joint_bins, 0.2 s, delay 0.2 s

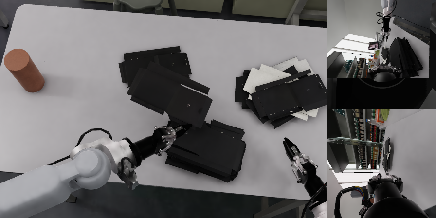R joints -92 30 32 94 133 -21 -20, 490 -355 76, 85 50 -17, -11 -14 -98, 25. L joints 32 -46 30 -114 34 10 14, 482 -78 136, 61 -74 -28, -30 10 -95, 1. Camera 141 -54 1117, 36 5 -93, 14 -99 0

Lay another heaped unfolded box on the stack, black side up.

142 129 123 118 131 127 134 71 135 123 135 118 142 146 127 0
